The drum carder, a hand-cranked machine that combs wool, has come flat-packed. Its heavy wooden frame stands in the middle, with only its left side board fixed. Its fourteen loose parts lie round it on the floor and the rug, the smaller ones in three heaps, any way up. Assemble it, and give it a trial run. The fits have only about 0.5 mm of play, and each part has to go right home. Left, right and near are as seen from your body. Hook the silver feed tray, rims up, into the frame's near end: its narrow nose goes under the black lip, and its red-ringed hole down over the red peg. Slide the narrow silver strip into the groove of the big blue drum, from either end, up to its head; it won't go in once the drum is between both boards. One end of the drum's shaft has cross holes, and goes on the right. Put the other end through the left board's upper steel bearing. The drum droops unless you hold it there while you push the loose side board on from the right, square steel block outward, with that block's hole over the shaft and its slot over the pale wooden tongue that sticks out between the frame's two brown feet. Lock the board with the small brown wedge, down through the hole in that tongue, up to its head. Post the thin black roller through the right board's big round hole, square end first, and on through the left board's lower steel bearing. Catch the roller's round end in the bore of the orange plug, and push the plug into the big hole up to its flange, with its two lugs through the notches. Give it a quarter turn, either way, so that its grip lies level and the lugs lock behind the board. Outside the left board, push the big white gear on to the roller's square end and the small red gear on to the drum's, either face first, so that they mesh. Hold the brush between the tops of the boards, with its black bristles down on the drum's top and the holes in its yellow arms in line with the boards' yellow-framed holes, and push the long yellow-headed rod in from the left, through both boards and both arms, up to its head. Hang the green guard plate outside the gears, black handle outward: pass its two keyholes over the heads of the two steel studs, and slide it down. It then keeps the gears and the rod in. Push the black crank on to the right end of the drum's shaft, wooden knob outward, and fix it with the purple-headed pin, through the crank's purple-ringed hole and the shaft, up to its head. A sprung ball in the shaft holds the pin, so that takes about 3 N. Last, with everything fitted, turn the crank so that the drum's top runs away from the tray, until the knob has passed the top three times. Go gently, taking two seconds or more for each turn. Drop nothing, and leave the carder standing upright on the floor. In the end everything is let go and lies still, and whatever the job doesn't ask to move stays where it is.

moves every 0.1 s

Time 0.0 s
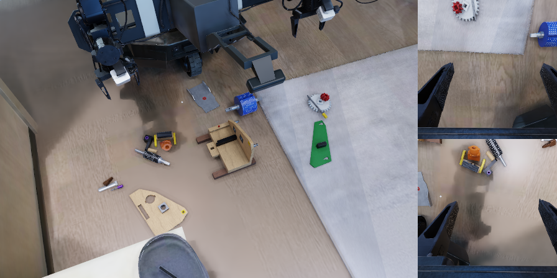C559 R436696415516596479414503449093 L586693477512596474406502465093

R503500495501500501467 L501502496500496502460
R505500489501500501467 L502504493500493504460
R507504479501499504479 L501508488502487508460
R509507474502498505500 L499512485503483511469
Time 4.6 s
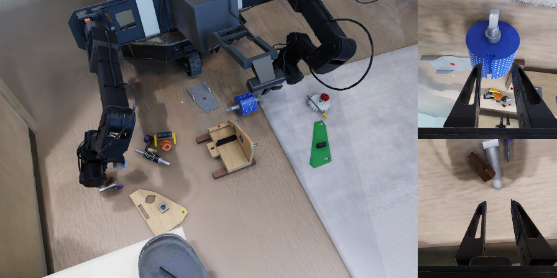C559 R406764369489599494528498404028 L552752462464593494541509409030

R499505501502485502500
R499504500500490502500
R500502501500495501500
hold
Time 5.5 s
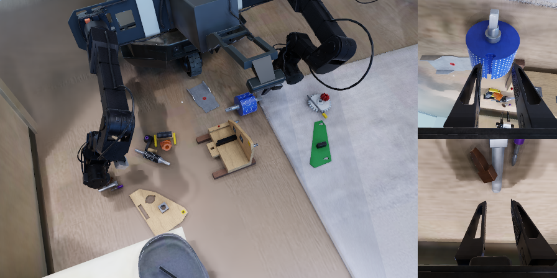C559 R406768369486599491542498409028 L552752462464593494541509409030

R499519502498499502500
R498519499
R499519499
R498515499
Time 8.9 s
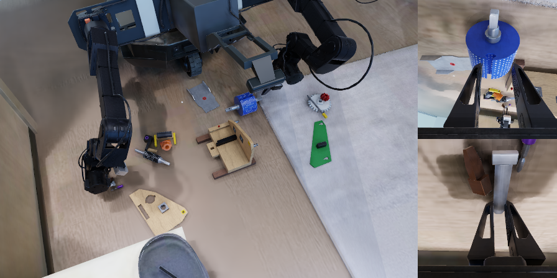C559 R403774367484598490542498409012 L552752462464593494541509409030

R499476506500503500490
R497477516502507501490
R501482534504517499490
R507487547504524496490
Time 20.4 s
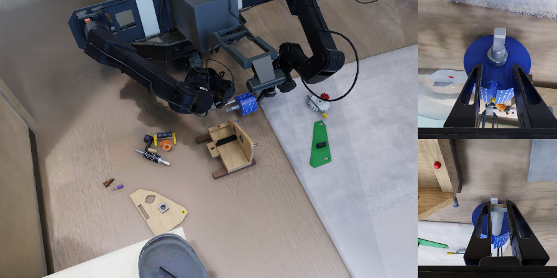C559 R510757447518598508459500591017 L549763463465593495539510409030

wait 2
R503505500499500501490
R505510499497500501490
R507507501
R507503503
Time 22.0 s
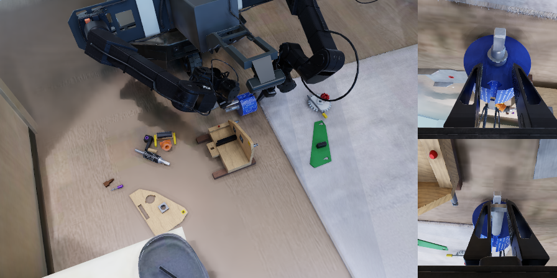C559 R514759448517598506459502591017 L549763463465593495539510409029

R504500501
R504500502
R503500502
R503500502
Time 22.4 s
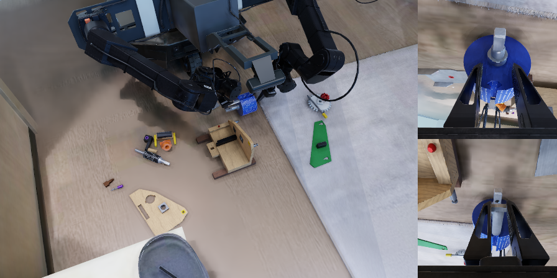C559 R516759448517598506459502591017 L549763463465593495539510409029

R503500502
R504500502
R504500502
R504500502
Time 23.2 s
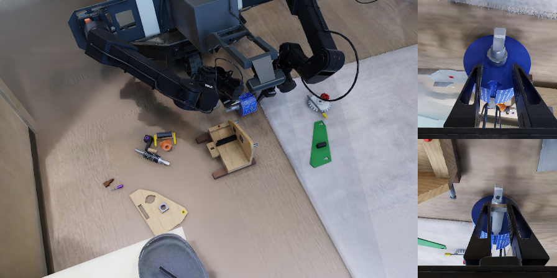C559 R517759449517598506459502591017 L549763463465593495539510409029

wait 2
R504500502
R507500504
R510500505
R511500506
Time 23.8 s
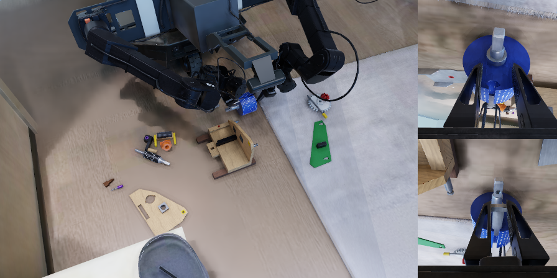C559 R520759451517598506459502591017 L549763463465593495539510409029

R512500505
R511500504
R507500502
R503500501
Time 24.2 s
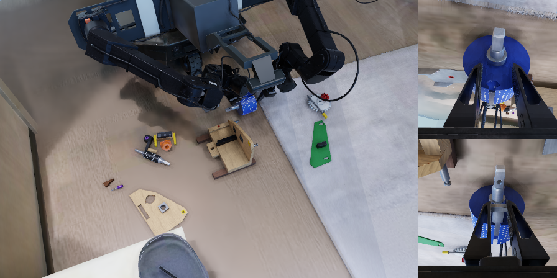C559 R523759452517598506459502591017 L549763463465593495539510409029

hold
hold
hold
R500501501499501499490
R501501503498501498490
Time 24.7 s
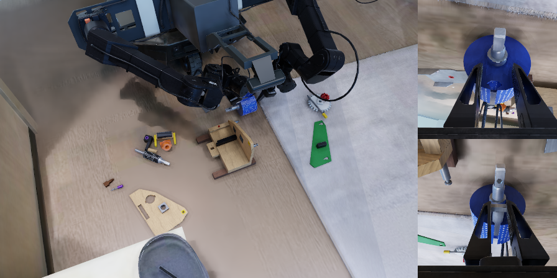C559 R524759452518598505460503592017 L549763463465593495539510409029

R504500504
R508501505
R512500504
R512500504
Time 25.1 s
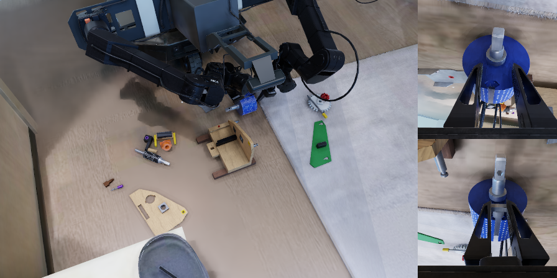C559 R527759454518598504459504591017 L549763463465593495539510409029

R511500504
R510500504
R506500502
R503501501
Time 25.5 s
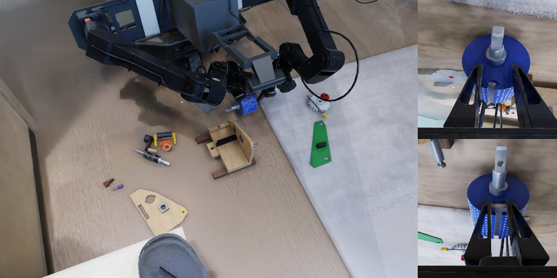C559 R529759455518598503459504591017 L549763463465593495539510409029

hold
hold
hold
hold
R501501500500500500540
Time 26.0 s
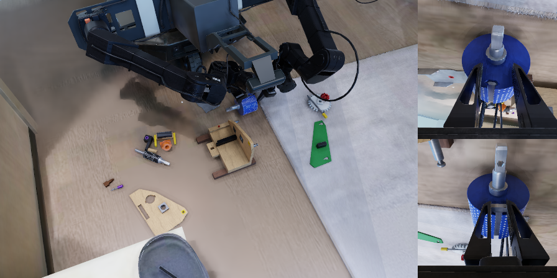C559 R529759455518598503459504591022 L549763463465593495539510409029

R501500500500500500540
R500500500500500500540
R499500499500500500540
R499500499500500500533
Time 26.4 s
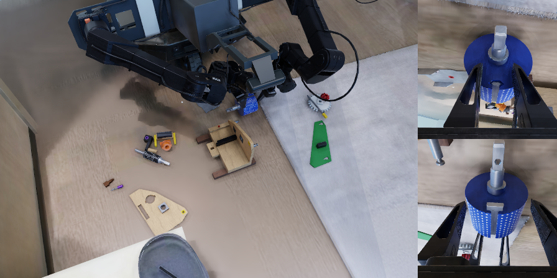C559 R530759455518598503459504591081 L549763463465593495539510409029

R500499499500500500518
R500499499500500500505
hold
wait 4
R498492499
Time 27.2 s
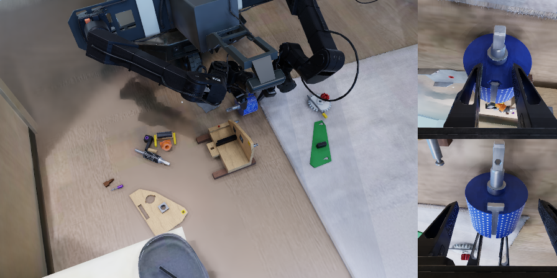C559 R529759455518598504459504591092 L549763463465593495539510409029

R497484498
R495474499499498499500
R494469500499496500500
R484472508498483502500
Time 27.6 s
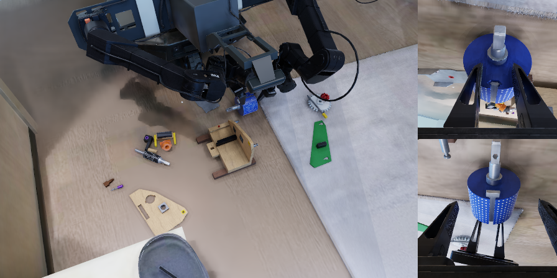C559 R526750456517598504454505589092 L549763463465593495539510409029

R477477513497472503500
R472489520497465503500
R472498523498463503500
R473508523498463503500
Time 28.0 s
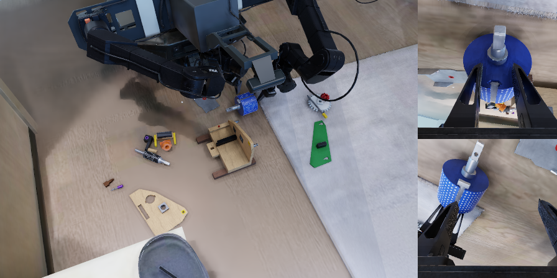C559 R517746462512599506418506557092 L549763463465593495539510409029

R473516525499463503500
R472522524500464503500
R472526523501464504500
R472527522502464504500
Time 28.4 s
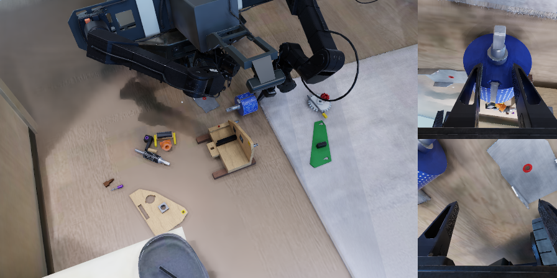C559 R507754470504599510400503508092 L549763463465593495539510409029

R472527522503465503500
R473524519503468503500
R474521517503470503500
R478515514504474502500
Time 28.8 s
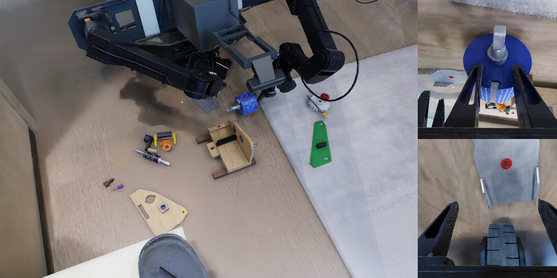C559 R497762477495599514407501463092 L549763463465593495539510409029

R480511512504478502500
R485506508502485501500
R489503507502490501500
R494502504501495500500
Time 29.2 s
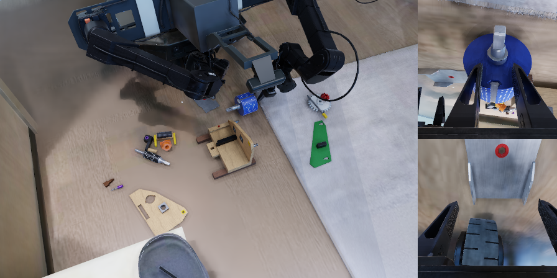C559 R492764480491598516416501446092 L549763463465593495539510409029

R497502502
R498501501
R498501502
R499501501
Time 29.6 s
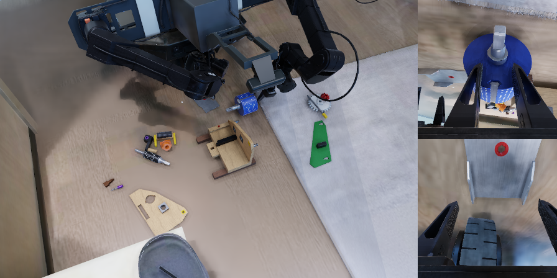C559 R492764480491598516416501445092 L549763463465593495539510409029

R499501501
hold
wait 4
R499508501
R499515502499501501500
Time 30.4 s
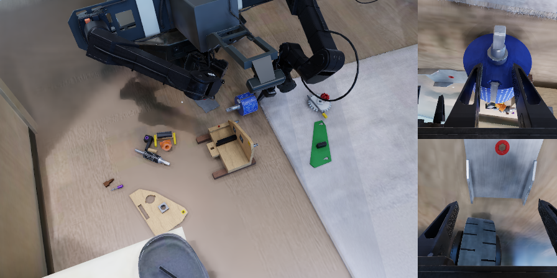C559 R491766481491598516417501445092 L549763463465593495539510409029

R497521502
R498522503
R499519502
R499516501
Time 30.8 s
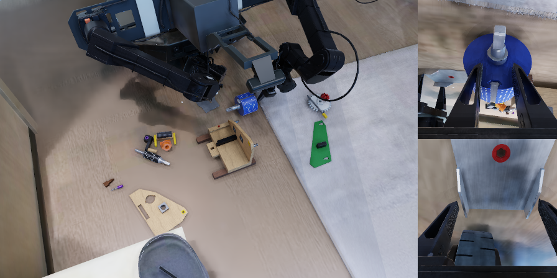C559 R490774482490598516417500445092 L549763463465593495539510409029

R501512501
R500509500
R501505500
R501502500
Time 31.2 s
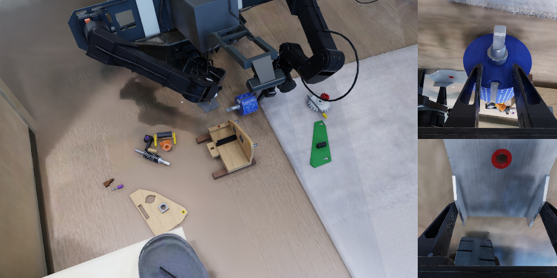C559 R489776482490598515416500445092 L549763463465593495539510409029

R502501500
hold
hold
R501500499500501500479
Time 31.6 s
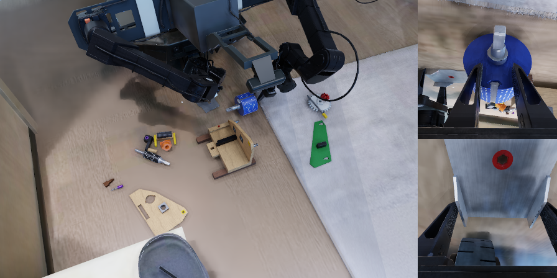C559 R490777483490598515416500445084 L549763463465593495539510409029

R501500499500501500479
R501500499500501500488
R501500499500501500489
R501500500500501500489
R500500500500500500489
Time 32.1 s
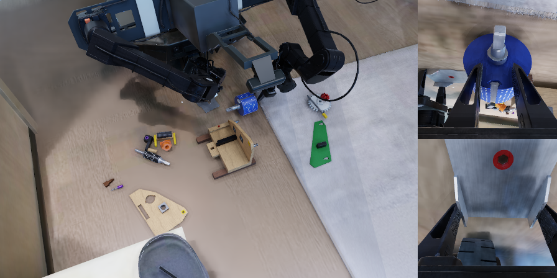C559 R490777483490598515416500446083 L549763463465593495539510409029

hold
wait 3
R500491500
R500482500
R500477499
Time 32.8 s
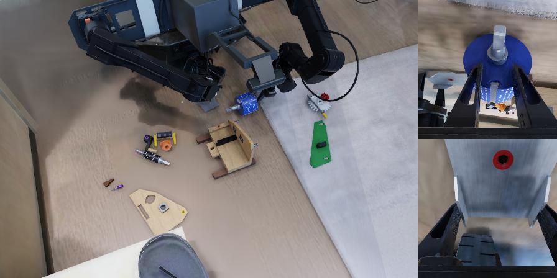C559 R489774483490598516416500446083 L549763463465593495539510409029

R502475499
R501479494
R502481491499499500490
R503479482498500501490
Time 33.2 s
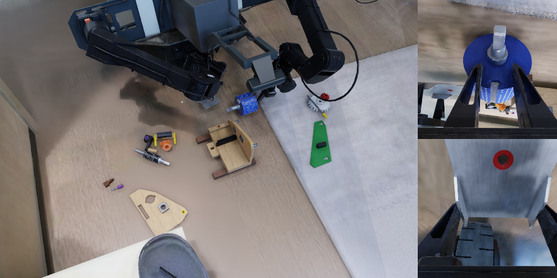C559 R490767480490598515416499446083 L549763463465593495539510409029

R504476477499501501490
R505469464499502501490
R505465456498503502490
R507463453500506502490
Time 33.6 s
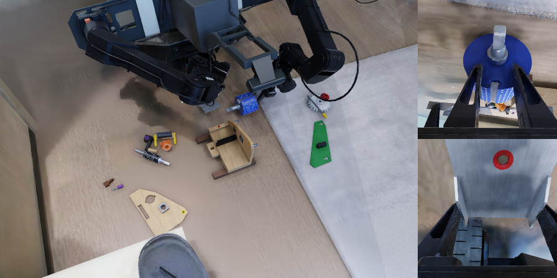C559 R491756467487598514414496450083 L549763463465593495539510409029

R509465455503508502490
R514481457509508503490
R520496459513508503490
R523511459511508501490
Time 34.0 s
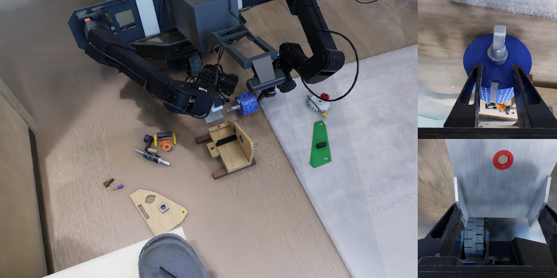C559 R496750452485594529409498458083 L549763463465593495539510409029

R522516461508506500490
R517517473504503500490
R514516482
R511512490
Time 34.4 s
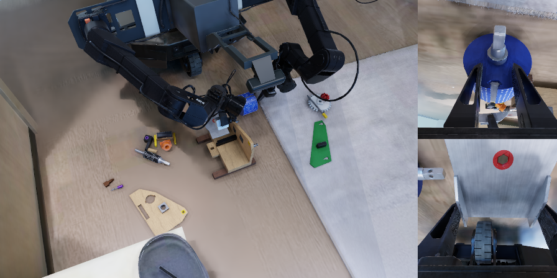C559 R503756441486593534407500462083 L549763463465593495539510409029

R508510495
R504505498
R502502500
hold
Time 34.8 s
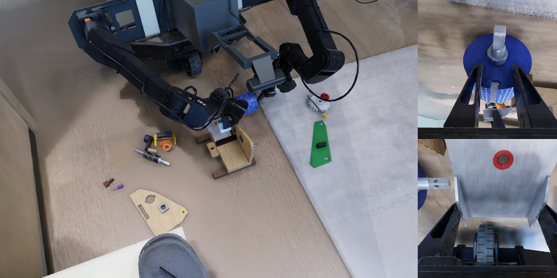C559 R504758441486593534407500462083 L549763463465593495539510409029

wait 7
R503502500
R505503500
R506503499
R505503497
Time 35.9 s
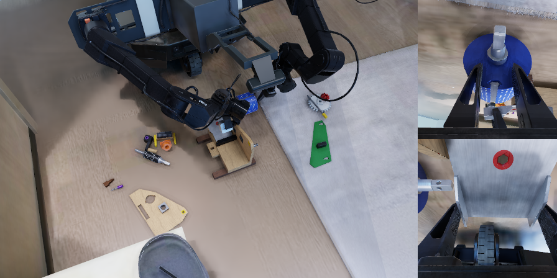C559 R506759441486593535408500462083 L549763463465593495539510409029

R503502497
R501501498
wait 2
R500501499498500500490
R500502499497499499490
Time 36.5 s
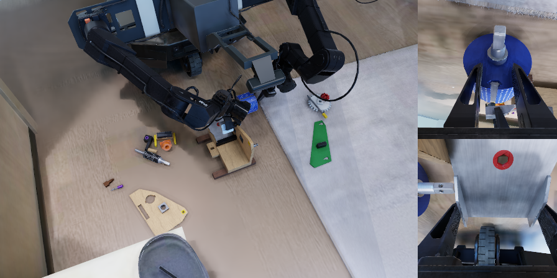C559 R506760440486593534408500462083 L549763463465593495539510409029

R500503499497500499490
R500503501497500499490
R500503501496500498490
R500503502495500498490
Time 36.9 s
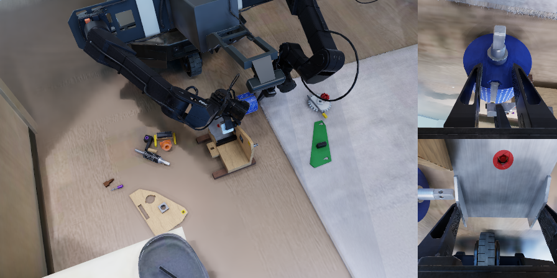C559 R506761439488595529408501462083 L549763463465593495539510409029

R500501502497500499490
R500501503498499499490
R500501502497499499490
R500502502497500499490
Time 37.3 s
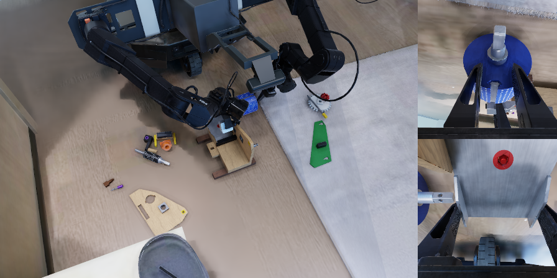C559 R506762440490596526408500462083 L549763463465593495539510409029

R500502502497500499490
R500502502
R500502502498499499490
R499502502497499499490
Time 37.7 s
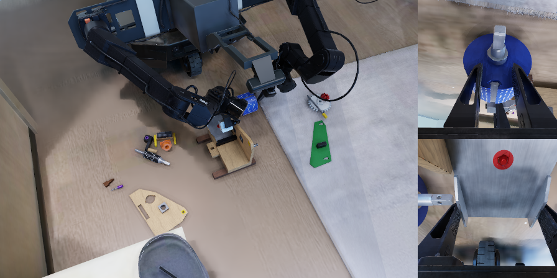C559 R506763440491597523408500461083 L549763463465593495539510409029

R499503502497500499490
R499504502497500499490
R499505501
R500500500
